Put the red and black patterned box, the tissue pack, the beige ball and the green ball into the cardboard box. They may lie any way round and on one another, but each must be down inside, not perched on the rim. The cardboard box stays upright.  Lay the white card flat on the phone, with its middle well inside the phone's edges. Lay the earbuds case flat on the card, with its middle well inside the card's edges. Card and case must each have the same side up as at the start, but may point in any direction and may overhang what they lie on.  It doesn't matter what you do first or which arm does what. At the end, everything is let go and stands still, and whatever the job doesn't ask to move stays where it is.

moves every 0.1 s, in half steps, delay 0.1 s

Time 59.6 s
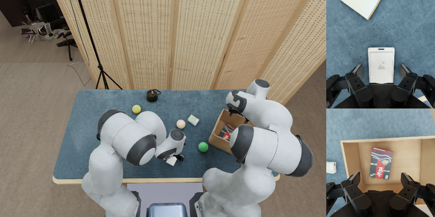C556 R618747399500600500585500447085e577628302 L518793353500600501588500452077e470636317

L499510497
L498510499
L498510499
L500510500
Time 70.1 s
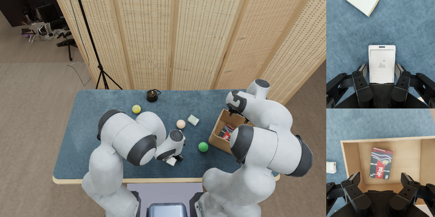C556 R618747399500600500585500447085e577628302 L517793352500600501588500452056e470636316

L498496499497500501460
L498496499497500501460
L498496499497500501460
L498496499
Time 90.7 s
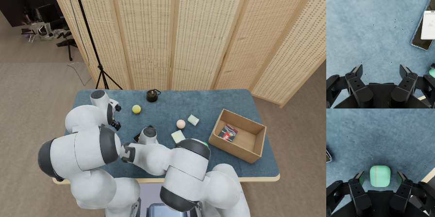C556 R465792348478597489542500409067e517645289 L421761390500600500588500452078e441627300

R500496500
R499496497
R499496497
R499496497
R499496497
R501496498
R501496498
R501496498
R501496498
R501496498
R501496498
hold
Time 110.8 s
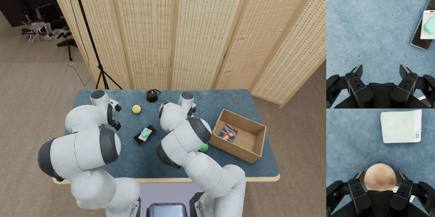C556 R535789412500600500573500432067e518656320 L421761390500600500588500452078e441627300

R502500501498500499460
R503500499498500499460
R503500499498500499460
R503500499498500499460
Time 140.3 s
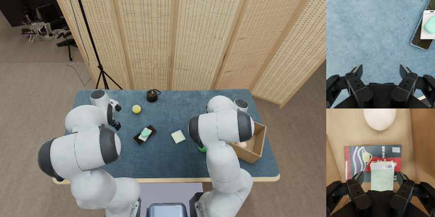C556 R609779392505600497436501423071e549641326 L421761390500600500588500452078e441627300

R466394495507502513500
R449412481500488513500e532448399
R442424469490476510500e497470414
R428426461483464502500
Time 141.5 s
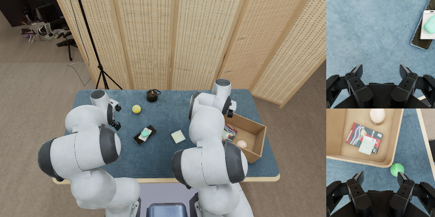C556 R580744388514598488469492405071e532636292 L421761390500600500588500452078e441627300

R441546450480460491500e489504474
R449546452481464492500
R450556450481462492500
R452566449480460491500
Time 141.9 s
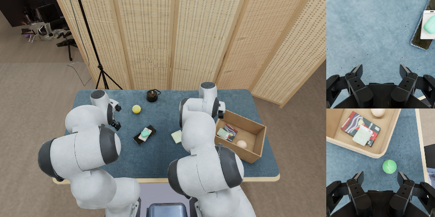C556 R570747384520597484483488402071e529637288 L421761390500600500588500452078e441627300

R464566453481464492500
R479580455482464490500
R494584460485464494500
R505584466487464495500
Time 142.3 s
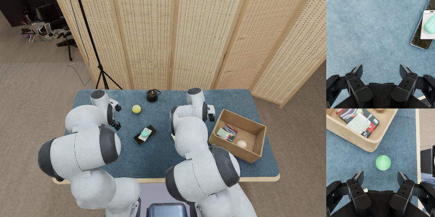C556 R561754378529594480499480402071e527638286 L421761390500600500588500452078e441627300

R511574472488472498500
R517564477488476501500
R518556484489478503500
R518552487491480504500
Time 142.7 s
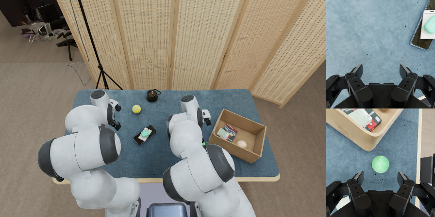C556 R561762375536591480510475404071e525639288 L421761390500600500588500452078e441627300

R516548488493482505500
R511544488492484507500
R509542487492484507500
R508542486493484508500
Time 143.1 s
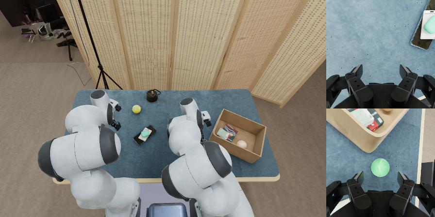C556 R563766374539590480515472405071e524640290 L421761390500600500588500452078e441627300

R508542486493486508500
R505536487493488508500
R504530488495490509500
R500526491495490509500
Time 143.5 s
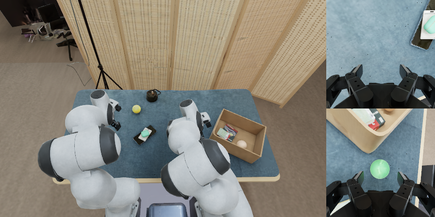C556 R564769374541589479517470406071e523641292 L421761390500600500588500452078e441627300

R500522491497492510500
R500522491497492510500
R500522491497492510500
R499520490495494509500
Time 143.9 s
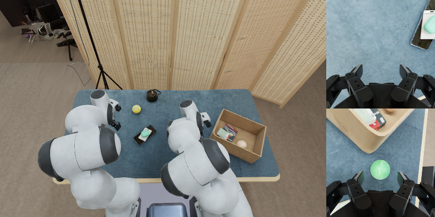C556 R565769374541589480519470407071e524641293 L421761390500600500588500452078e441627300

R494516490496496507500
R492508493499500506500
R494502499e518490505
hold
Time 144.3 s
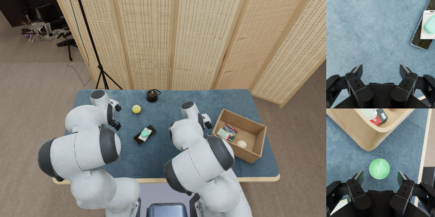C556 R564772372538590479522469407071e526639295 L421761390500600500588500452078e441627300

hold
R504496502
R504496500
R504496500
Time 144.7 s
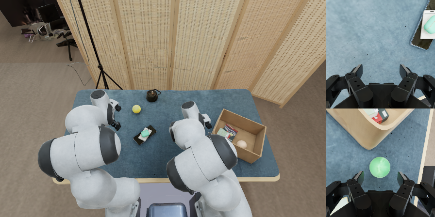C556 R564772372537591479523469408071e528638295 L421761390500600500588500452078e441627300

R504496500
hold
hold
hold
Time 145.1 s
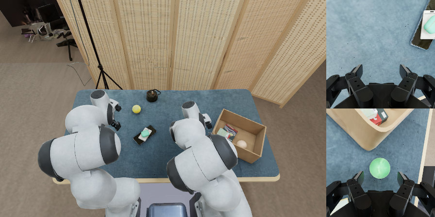C556 R564772373537591479522470407071e528638295 L421761390500600500588500452078e441627300

hold
hold
hold
hold
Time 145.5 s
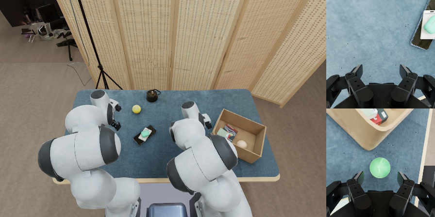C556 R564772373537591480522470407071e528638295 L421761390500600500588500452078e441627300

hold
R512528495498498499514
R518550492498498499514
R524564490498498499512
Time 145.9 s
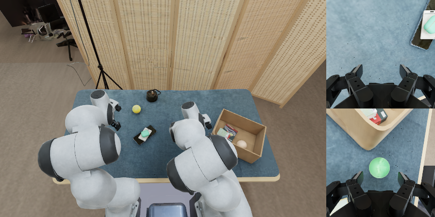C556 R564773372538590479522470407078e528638295 L421761390500600500588500452078e441627300

R523560492
R521552495
R514544499
R511540501
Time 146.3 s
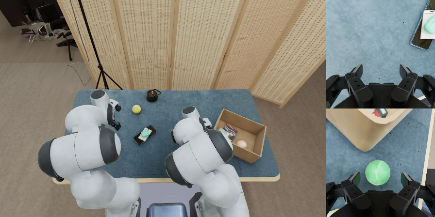C556 R568780369539589479522468408085e527640301 L421761390500600500588500452078e441627300

R508536502
R505534503
R505530503
R505530503
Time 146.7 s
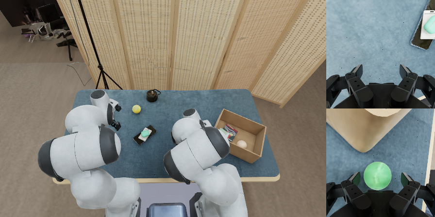C556 R569784369540589479521468408085e526642304 L421761390500600500588500452078e441627300

R507530504
R507528504
R504522505
R501516507
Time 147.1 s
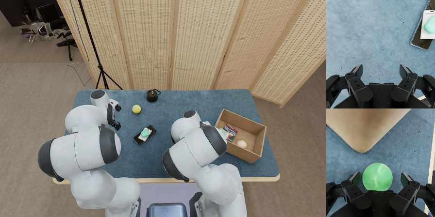C556 R570787368540589479521468407085e525643306 L421761390500600500588500452078e441627300

R498512508
R495512509502498505500
R495512509502498505500
R499510506
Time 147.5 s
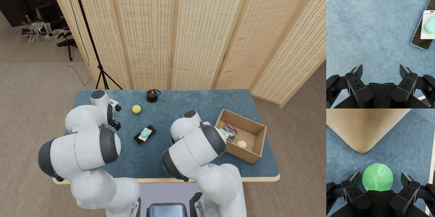C556 R570788368539590479521469407085e524644306 L421761390500600500588500452078e441627300

R502506505
R502502505
R498500504
R495498504
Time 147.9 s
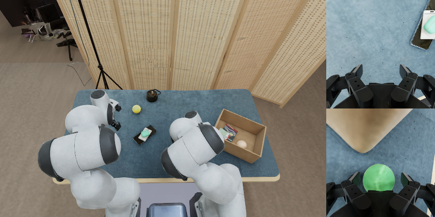C556 R571789368539590479522469407085e523645307 L421761390500600500588500452078e441627300

R495498504
R496498503
hold
hold
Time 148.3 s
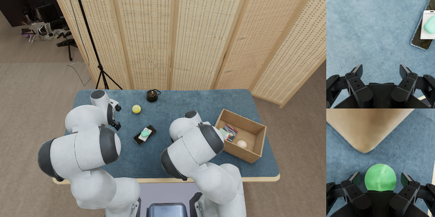C556 R570789369538590480523470407085e523645307 L421761390500600500588500452078e441627300

hold
R499500497500502500460
R499500497500502500460
R499500497500502500460
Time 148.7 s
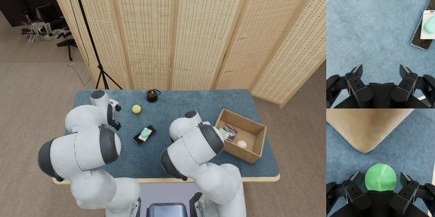C556 R570789369538590480522470407074e523645307 L421761390500600500588500452078e441627300

R499500497500500500460
R499500497500500500460
R500500496500500500460
R500500496500500500460
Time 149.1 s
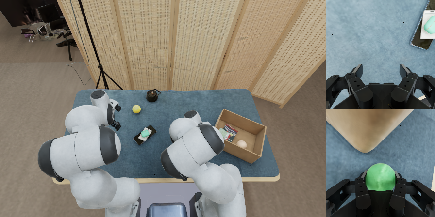C556 R570789369538590480522470407050e523645307 L421761390500600500588500452078e441627300

R500500496500500500460
hold
hold
hold
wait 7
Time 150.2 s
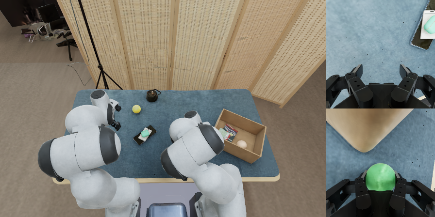C556 R570789369538590480523470407050e523644306 L421761390500600500588500452078e441627300

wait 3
R499472502
R499446502
R496406503499498502490
R491378500498494504490
R488360498497492505490
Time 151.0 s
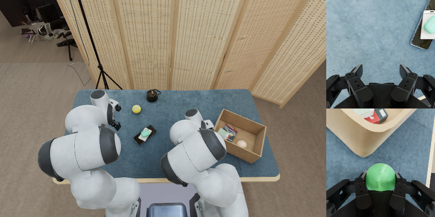C556 R572780370540590481522470407050e524642300 L421761390500600500588500452078e441627300

R488356493496492507490
R506358497496490507490
R528358504496486503490
R568364517497484496490
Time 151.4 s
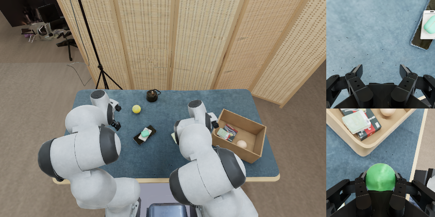C556 R570760369535592482526472408050e530636283 L421761390500600500588500452078e441627300

R597366527499484493490
R609394530500486491490
R610422528499488493490
R607446526497490494490e516490529
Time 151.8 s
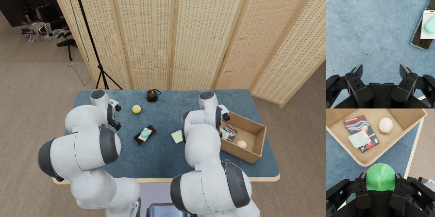C556 R581745372535593485532473409050e531636276 L421761390500600500588500452078e441627300

R580464521497492494490e516488529
R579476527497490496490
R581488535499490497490
R594496540498488499490
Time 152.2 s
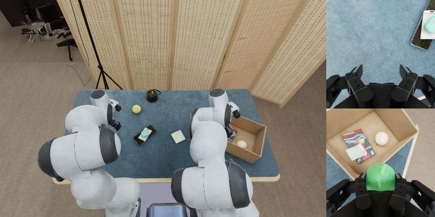C556 R592741372537592485533472410050e532636278 L421761390500600500588500452078e441627300

R577498535497490501490
R580502537496490503490
R585502541498490504490
R596502545499490502490
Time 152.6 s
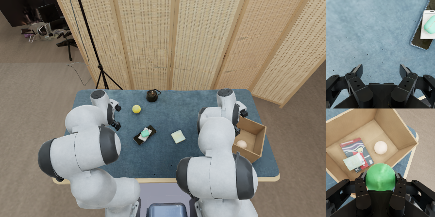C556 R604742375538591486535472411050e536633285 L421761390500600500588500452078e441627300

R578500540499492502490
R581504539499492502490
R585508541499490502490
R594510544499488502490
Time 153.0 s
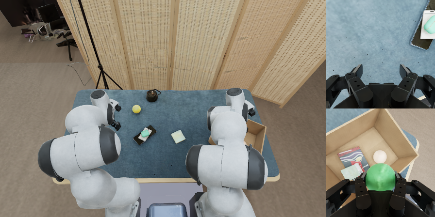C556 R616743377538592487537472412050e544630292 L421761390500600500588500452078e441627300

R574508540499490502490
R577514542501490503490
R581518544501488503490e620488538
R592524545502488501490e641490533
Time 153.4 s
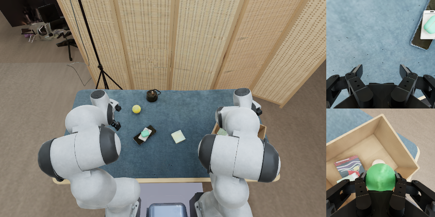C556 R626746380538592487540471413050e554629297 L421761390500600500588500452078e441627300

R573518542503494504490
R569534540504496505490
R571544541504496505490
R578556540505496503490
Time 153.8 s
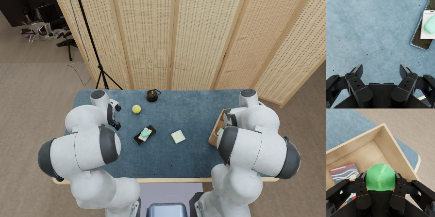C556 R636750382538592488545470416050e569628301 L421761390500600500588500452078e441627300

R561544538507498504490
R546558536507500504490
R537566532508500502490
R531578526
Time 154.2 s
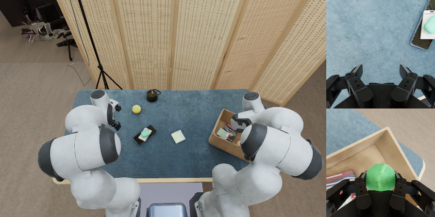C556 R641758384537592489547471417050e586629302 L421761390500600500588500452078e441627300

R523560524
R522566526
R524562527
R528560524
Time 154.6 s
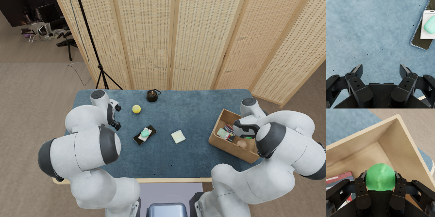C556 R642771384536593490548472417050e601635305 L421761390500600500588500452078e441627300

R528558524
R529538522
R531530523
R532522524505502496490
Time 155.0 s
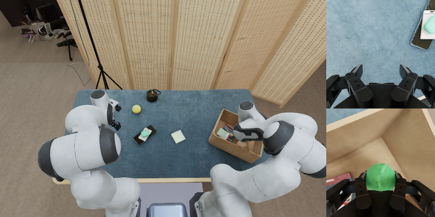C556 R641780384535593490548473417050e609639308 L421761390500600500588500452078e441627300

R533518523504502493490
R532518520504502493490
R532516520504502493490
R533514518504502493490
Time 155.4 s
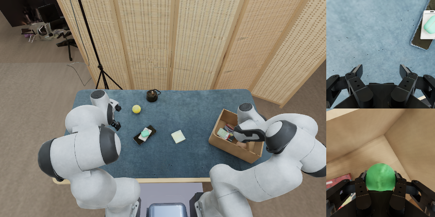C556 R641783385535593490548473417050e612642309 L421761390500600500588500452078e441627300

R533514518504502493490
R533514518504502493490
R533508518504502493490
R532504520504502493490
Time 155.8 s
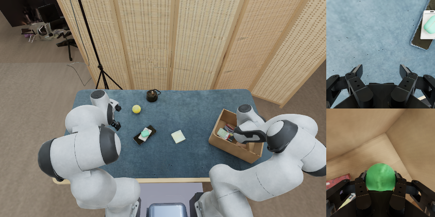C556 R641787384534593490549473417050e614644310 L421761390500600500588500452078e441627300

R534498521504504493490
R535494519504504493490
R535494519504502493490e505506507
R533496518504502493490e505506507
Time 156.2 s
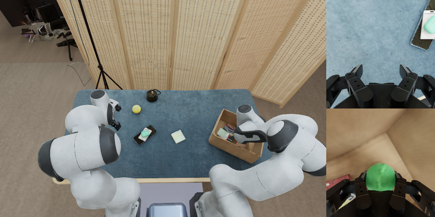C556 R641787385534593490549473417050e614644311 L421761390500600500588500452078e441627300

R528496515504502493490
R518498510
R509500505
hold
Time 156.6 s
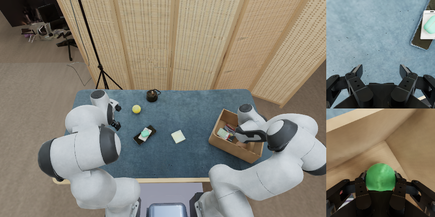C556 R645787387537592491547473416050e615645311 L421761390500600500588500452078e441627300

hold
hold
hold
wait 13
R499498497498500499524
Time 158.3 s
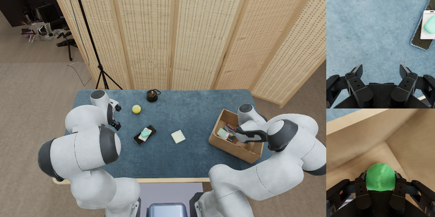C556 R646787387537592491547473416050e615645312 L421761390500600500588500452078e441627300

R499498497498500499524
R498498499500500500524
R498498499500500500516
R500498500500500500505
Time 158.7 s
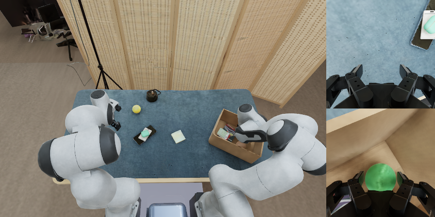C556 R646787387537592491547473416071e615645312 L421761390500600500588500452078e441627300

R500498500
R498498499
R498498499
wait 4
R500498500
R500496500
R483466498
R468438496
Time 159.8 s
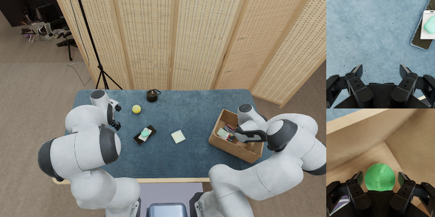C556 R646786387538592491547472416073e614644311 L421761390500600500588500452078e441627300

R447406492
R440380485
R439368478
R442366473
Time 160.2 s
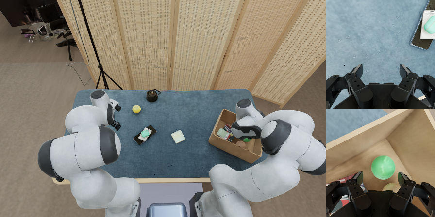C556 R637775388536593491545474415073e603638308 L421761390500600500588500452078e441627300

R445370472497496496500
R448372474500494496500
R458386477501494494500
R467396482502492492500e324492450
